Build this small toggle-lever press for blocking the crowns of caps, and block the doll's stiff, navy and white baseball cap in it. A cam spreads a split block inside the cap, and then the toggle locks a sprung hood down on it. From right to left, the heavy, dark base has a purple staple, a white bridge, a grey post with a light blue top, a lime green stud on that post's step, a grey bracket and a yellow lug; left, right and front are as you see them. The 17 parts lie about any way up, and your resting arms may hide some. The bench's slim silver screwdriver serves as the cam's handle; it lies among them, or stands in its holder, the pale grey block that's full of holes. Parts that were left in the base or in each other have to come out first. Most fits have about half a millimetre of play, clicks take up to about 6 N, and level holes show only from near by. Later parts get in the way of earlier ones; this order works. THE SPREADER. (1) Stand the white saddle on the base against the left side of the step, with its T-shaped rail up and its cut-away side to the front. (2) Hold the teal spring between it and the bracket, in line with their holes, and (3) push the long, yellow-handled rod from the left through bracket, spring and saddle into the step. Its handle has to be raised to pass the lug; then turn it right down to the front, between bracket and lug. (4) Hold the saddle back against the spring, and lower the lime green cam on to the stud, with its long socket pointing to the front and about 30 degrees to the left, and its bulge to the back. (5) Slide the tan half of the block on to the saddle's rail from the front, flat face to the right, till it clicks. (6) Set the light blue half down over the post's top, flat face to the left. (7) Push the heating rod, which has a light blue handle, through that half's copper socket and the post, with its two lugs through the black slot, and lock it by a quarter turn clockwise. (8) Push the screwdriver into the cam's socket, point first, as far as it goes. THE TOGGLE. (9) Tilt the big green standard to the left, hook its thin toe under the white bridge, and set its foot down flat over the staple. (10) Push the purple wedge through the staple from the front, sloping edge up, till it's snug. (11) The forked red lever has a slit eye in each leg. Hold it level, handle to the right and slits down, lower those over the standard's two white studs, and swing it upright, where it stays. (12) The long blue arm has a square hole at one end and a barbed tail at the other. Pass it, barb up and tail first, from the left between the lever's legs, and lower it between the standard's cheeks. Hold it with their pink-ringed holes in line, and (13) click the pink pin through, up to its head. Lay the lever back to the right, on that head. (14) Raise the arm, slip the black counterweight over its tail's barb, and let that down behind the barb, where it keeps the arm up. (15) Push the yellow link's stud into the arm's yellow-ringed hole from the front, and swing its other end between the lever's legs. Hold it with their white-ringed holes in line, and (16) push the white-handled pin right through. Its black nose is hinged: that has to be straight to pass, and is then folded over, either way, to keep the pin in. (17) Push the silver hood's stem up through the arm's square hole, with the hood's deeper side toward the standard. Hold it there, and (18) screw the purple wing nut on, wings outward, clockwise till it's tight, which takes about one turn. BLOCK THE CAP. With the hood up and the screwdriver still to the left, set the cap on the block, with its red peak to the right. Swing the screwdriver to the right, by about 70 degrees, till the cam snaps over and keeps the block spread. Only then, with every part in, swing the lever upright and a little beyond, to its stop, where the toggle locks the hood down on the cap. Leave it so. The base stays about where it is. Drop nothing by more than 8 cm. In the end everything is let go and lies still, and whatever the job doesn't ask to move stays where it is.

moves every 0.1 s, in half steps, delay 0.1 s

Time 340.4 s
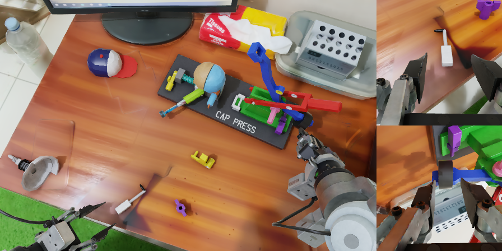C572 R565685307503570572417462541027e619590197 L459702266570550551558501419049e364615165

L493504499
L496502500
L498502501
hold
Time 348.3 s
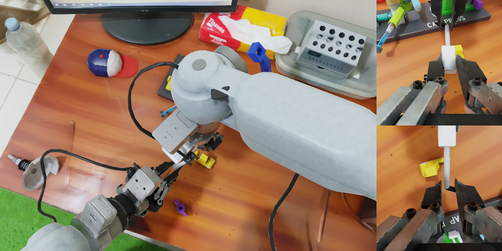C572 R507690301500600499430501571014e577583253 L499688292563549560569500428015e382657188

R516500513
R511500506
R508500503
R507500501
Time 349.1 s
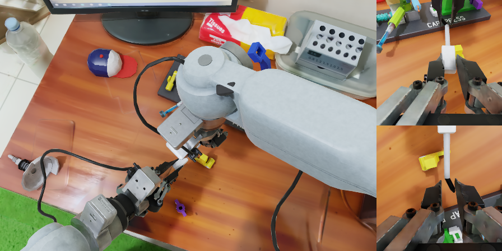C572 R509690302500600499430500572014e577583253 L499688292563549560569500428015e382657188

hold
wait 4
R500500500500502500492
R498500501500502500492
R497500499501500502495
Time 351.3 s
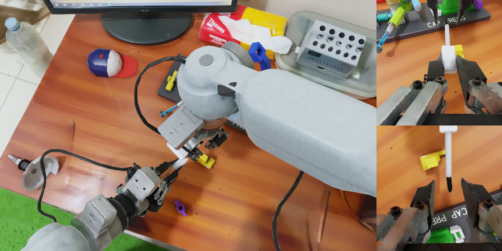C572 R509688302500600499431500572028e578582253 L499688292563549560569500428015e382657188

R502460504
R501476502
R501490502
hold
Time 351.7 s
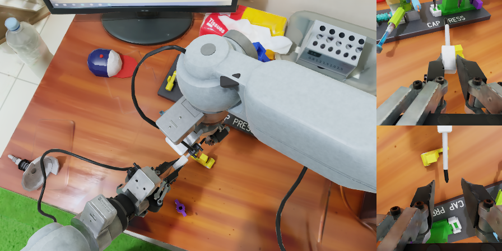C572 R509682303500600500431500572028e578579252 L499688292563549560569500428015e382657188

hold
hold
R500506496507496495521 L472498505
R499514492513492488521 L442496511
R496518484514490488516 L427494517
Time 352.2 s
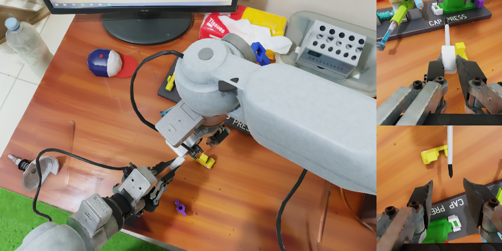C572 R510684302504600504429499571044e578578252 L494688292563549560569500427015e378653187

R493518483514490488506 L427492517e442442500
R497518482514490488500 L427494517e442438502
R494520481514490488500 L426494515
R496520480514490488500 L428496514
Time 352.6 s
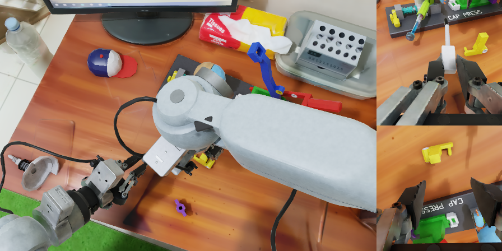C572 R509687300512598515425498566049e575576253 L479687295563549560569500427015e368642186

R497518482514490488500 L434498514
R498516484511492489500 L444500512
R497514488508494493500 L454500510
R498508494507496495500e500518504 L470500506
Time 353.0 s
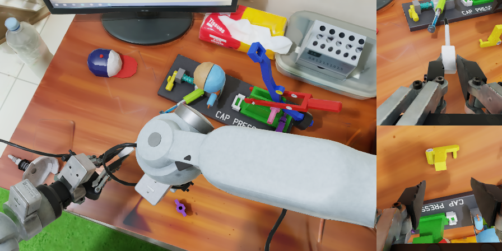C572 R509690297517595524422499562049e572576255 L468686298563549560569500427015e364635184

R499512492510494492500e494520507 L486500503
R495518483511492491500
R494520479511490489500
R497514486508494493500
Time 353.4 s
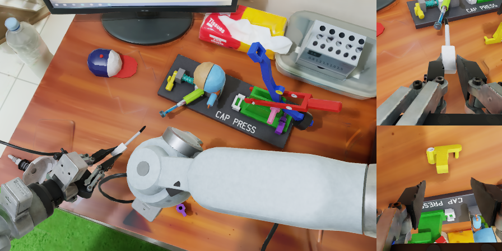C572 R509693295522592532419499559049e570578257 L466687298563549560569500428015e363633183

R496512491508494493500e490522508
R499512492510494492500e490526508
R492518481508492493500
R494514485510492492500
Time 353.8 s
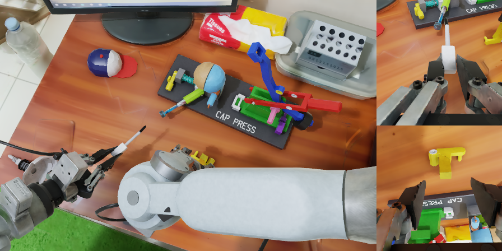C572 R509694294526589539417499556049e567580258 L466686298563549560569500428015e363633183

R498510490506496493500
R500506494e503520501
Re512520497
R497504499
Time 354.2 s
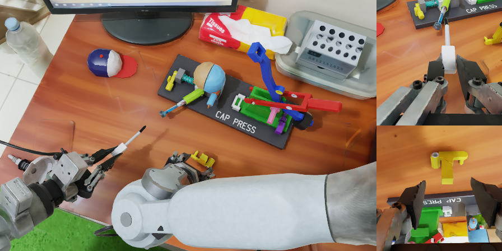C572 R508696293528586542416501554049e564582259 L466686298563549560569500428015e363633183

hold
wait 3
R503514507500500500495
R507526512500500500495
R511528511
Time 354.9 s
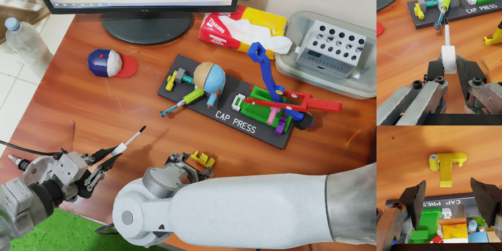C572 R508698294527586542416500554046e565585259 L466686298563549560569500428015e363633183

R510522509e519540494
R508518510e521542494
R506518504
R504514505
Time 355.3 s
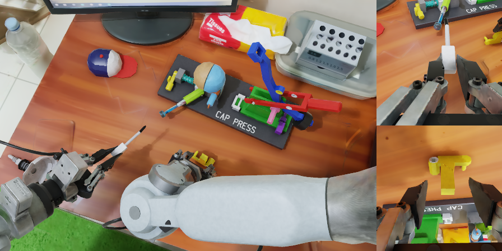C572 R510702295528586542416501554045e567591259 L466686298563549560569500428015e363633183

R505512507
R507514506e514528492
R507514506e516532491
R503510501
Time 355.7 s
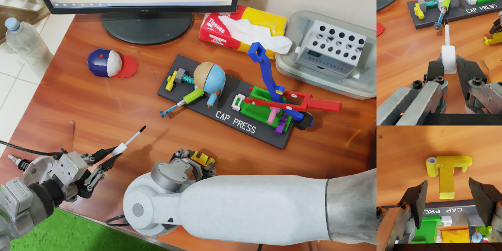C572 R511704297528586543415501553045e568594258 L466686298563549560569500428015e363633183

hold
hold
hold
hold
R502500499500500500460
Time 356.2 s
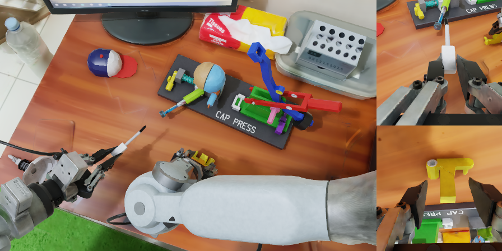C572 R511705297528586542416501554045e569596258 L466686298563549560569500428015e363633183

R502500499500500500460
R500500500500500500464
R499500498500500500484
R499500498500500500486
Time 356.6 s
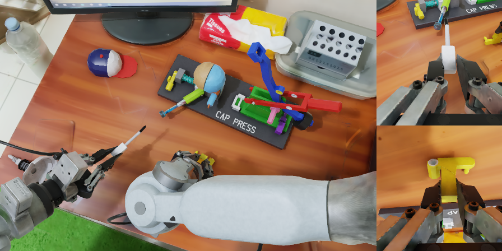C572 R511705297528586542416501554015e569595258 L466686298563549560569500428015e363633183

R500500500500500500486
R500500500500500500486
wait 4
R500468500
R501438502
R523412519499496498490
R546408527498494496490
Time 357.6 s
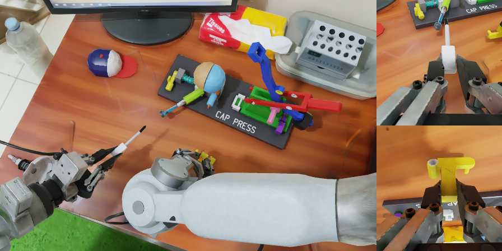C572 R512695297528587541415502553015e573589256 L466686298563549560569500428015e363633183

R568410539500496494490
R573418541498494494490
R582424546498494494490
R584426548500494496490e541416453
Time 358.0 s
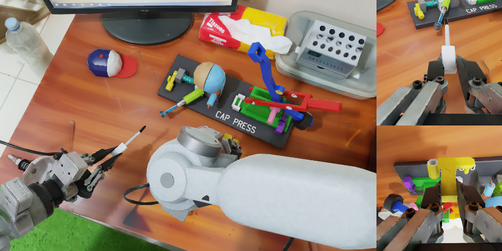C572 R527679305529587541413507548015e582577249 L466686298563549560569500428015e363633183

R587430549500496496490e530412453
R595428552499496492490
R575452541498496494490
R550474527
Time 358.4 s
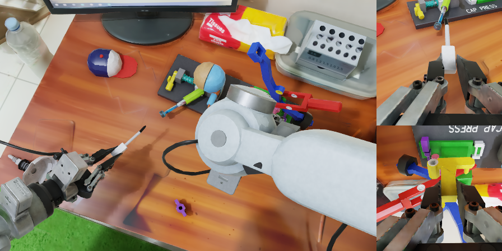C572 R541668312530586540411511544015e588565241 L466686298563549560569500428015e363633183

R535488516498498496490e499470487
R528490515e493466492
R523488514
R519492509
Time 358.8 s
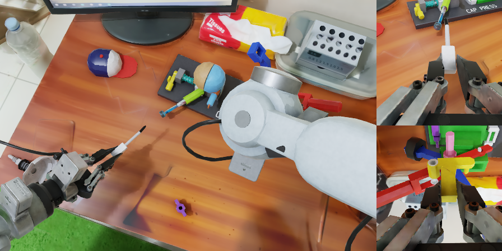C572 R547666316531586540411512543015e589561238 L466686298563549560569500428015e363633183

R516494508499498498490
R516494508
R517492510e496480495
R517492510e493480494
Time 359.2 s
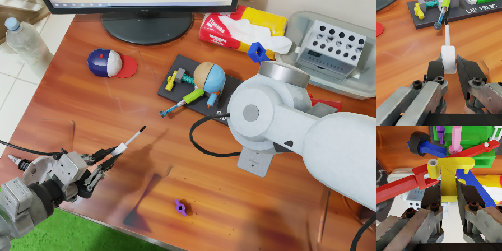C572 R550665317531586540410513542015e590560237 L466686298563549560569500428015e363633183

R511494506
R503498503
hold
hold
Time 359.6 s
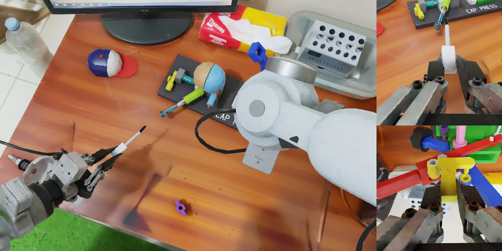C572 R552664318532586540410514542015e589558237 L466686298563549560569500428015e363633183

R502498506
R504496509
R505496511
R504498509
R503500507
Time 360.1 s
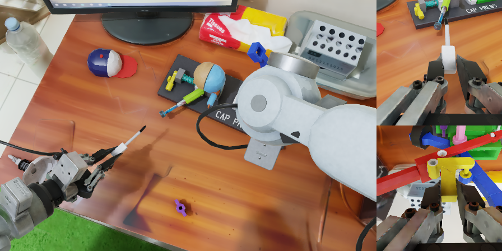C572 R552664320532586540410514542015e589558237 L466686298563549560569500428015e363633183

R502500506
R502500506
R502502506
R502502506
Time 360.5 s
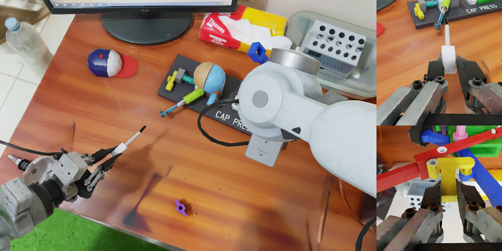C572 R553664321532586540410514542015e589558237 L466686298563549560569500428015e363633183

R502500506
R502500504
hold
hold
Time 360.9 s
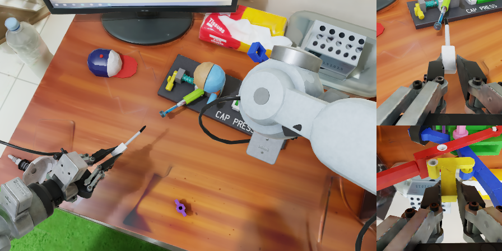C572 R553664321532586540410513542015e589558237 L466686298563549560569500428015e363633183

hold
R502502506
R504500509
R506500508
R506500508
R503502507
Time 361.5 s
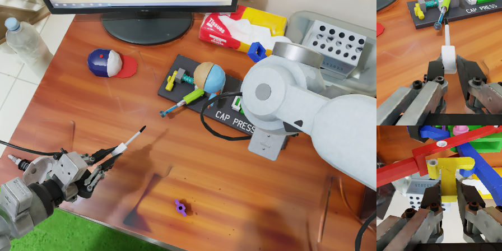C572 R554664323532586540410513542015e589558238 L466686298563549560569500428015e363633183

R502502504
hold
hold
hold
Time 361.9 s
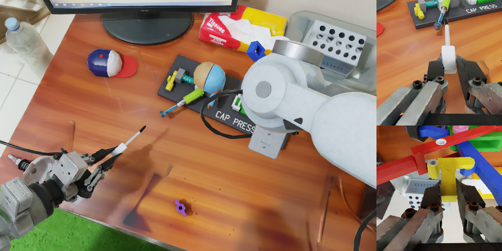C572 R554664323532586540410514542015e590559237 L466686298563549560569500428015e363633183

R504502498506500508490
R503504497509500518490
R507504495512500523490
R507506495510500524490
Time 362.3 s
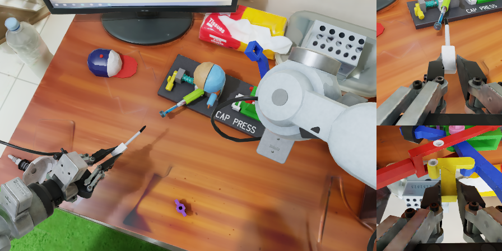C572 R554665323523586545409502542015e595560232 L466686298563549560569500428015e363633183

R507506495510500524490
R507506495511500521490
R505506496511502521490
R505506496510502524490
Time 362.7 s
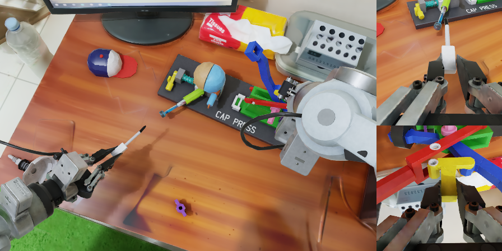C572 R554666323510586551410486541015e603564224 L466686298563549560569500428015e363633183

R507506497510502524490
R507506497512500523490
R506506498511500521490e536540451
R506506498509502522490
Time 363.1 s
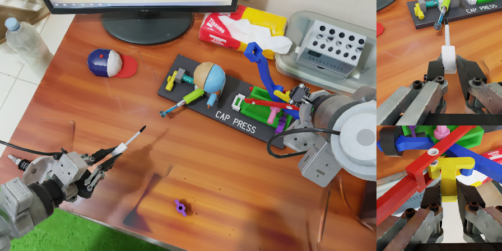C572 R555667322494581558414466539015e611571213 L466686298563549560569500428015e363633183

R504506498510502524490
R504506498512500523490
R504506498512500523490
R504506498512502523490
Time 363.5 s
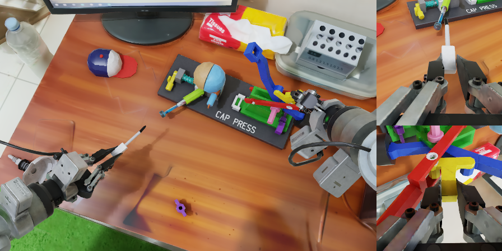C572 R555668322482576563421451536015e615577206 L466686298563549560569500428015e363633183

R504504498505502513490
hold
hold
hold
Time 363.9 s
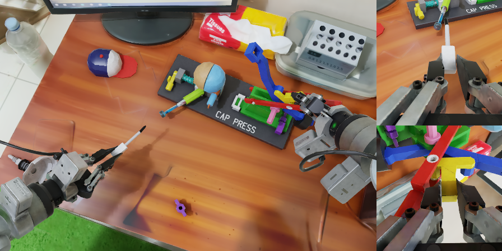C572 R556669322477572566425444535015e617580201 L466686298563549560569500428015e363633183

L511472500498500496490
L520442501496498495490
R501498502 L529422501498498494490
L536422503495496489490
R503498501 L539426501494496485490e498512527
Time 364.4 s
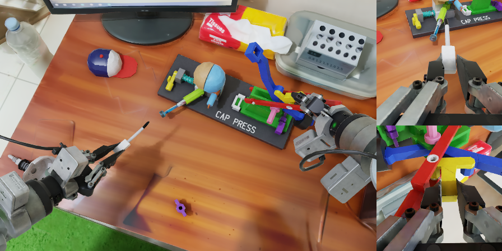C572 R556669322477572566425444535015e617579201 L470677298564549559570495429015e364634184

L540428503494494485490e491508536
L546436501492496486490
L556440499489496483490
L556442501490494480490e512538551
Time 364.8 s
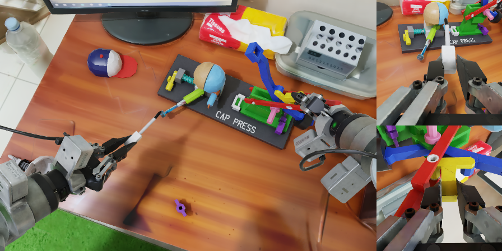C572 R556669322477572566425444535015e617579201 L479663298567546558572481433015e365640192

L565448499490494480490e511534563
L568460496489494483490
L546476496494498490490
L518488497e502506516
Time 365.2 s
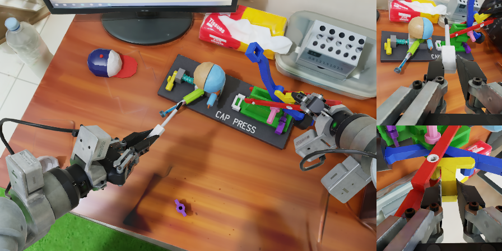C572 R556669322477572566425444535015e617579201 L491655298569543558572468438015e369648200

Le490490506
hold
hold
hold
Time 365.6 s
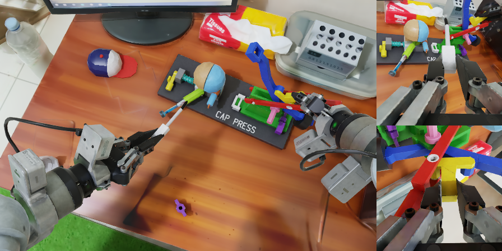C572 R556669322477572566425444535015e617579201 L491655298569542558572468438015e368647204

L494496500485506495490
L486490502473512492490
L485486515474512494490e441434583
L493496514472512496490e441422593
L503502514470510495490
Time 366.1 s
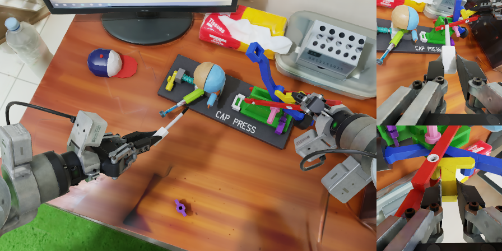C572 R556669322477572566425444535015e617579201 L490654297577549540563450440015e362640214

L512504514468510496490
L528512510467508494490e485448595
L537516511467506494490e494456591
L550524506469502493490
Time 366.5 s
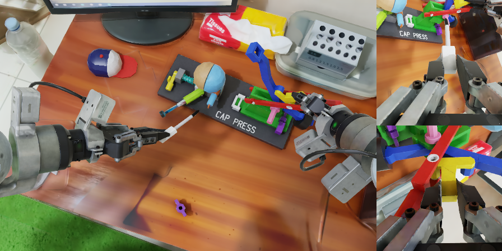C572 R556669322477572566425444535015e617579201 L496655297582552522556433451015e360633231

L560524510474496494490
L553518502480496493490e529516549
L555516503487492490490e522510538
L560522504490486491490
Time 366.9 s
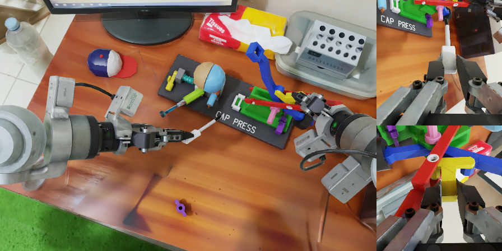C572 R556669322477572566425444535015e617579201 L506659299584551518554425462015e365637240

L570524497490484491490
L571522499497480488490
L571522499501476487490e554566484
L556520490500482489490e543550484
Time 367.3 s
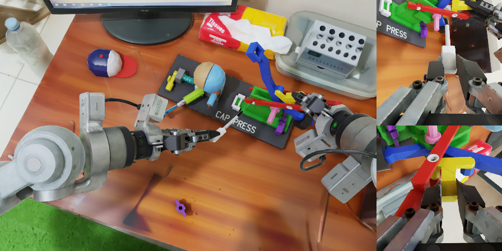C572 R556669322477572566425444535015e617579201 L519664300584546528553420473015e375648241

L556518490504480490490
L563522496510474487490
L550520486504484490490
L546522490504484490490
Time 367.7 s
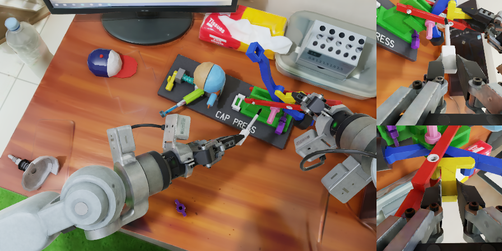C572 R556669322477572566425444535015e617579201 L531668299582537544550416477015e387661235

L546518503511478489490
L547524487507486491490
L536520494504490494490
L530516499502492495490e538524476
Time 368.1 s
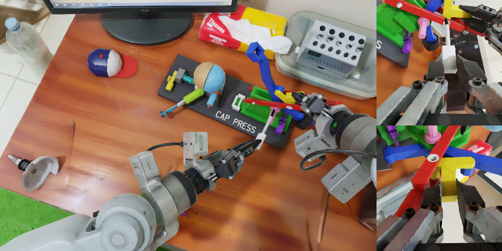C572 R556669322477572566425444535015e617579201 L539671299578529556548415478015e396668229

L529514497502494495490
L522512500503496497490
L519510499501496497490
L515508500
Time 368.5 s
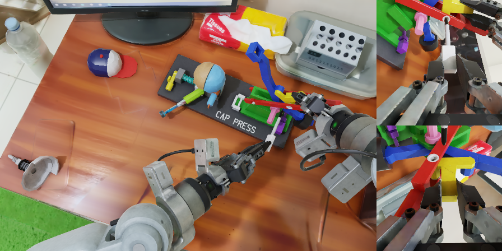C572 R556669322477572566425444535015e617579201 L544673299577526559546414478015e401671226

L514506498502496499490
L513506501
L516506498501498497490
L509504501
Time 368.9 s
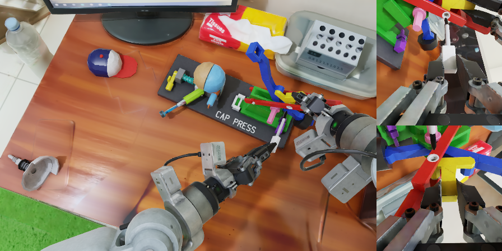C572 R556669322477572566425444535015e617579201 L547675299575525561546414478015e404672225

L504500500
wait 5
L502498504
L501498508
L502498510
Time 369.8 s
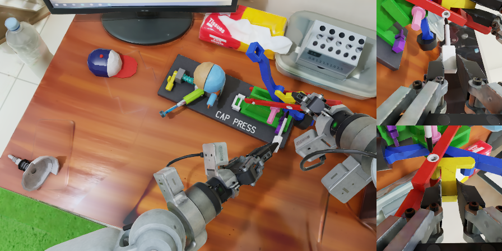C572 R556669322477572566425444535015e617579201 L547674299575524561545414478015e405672225

L503500512
L504500509
L504500509
L504500509
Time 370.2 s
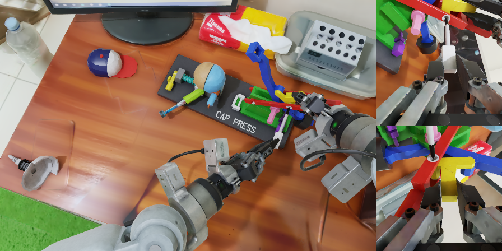C572 R556669322477572566425444535015e617579201 L548674301575524561545414478015e406673226

L504500509
L504500509
L504500509
L504500509
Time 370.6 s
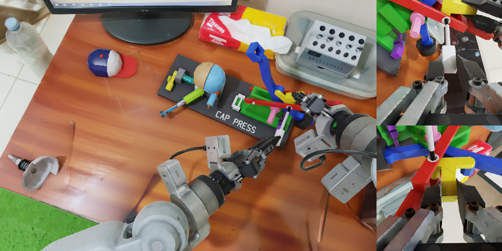C572 R556669322477572566425444535015e617579201 L549674303575524561545414478015e407673227

L504500509
L502500506
hold
hold
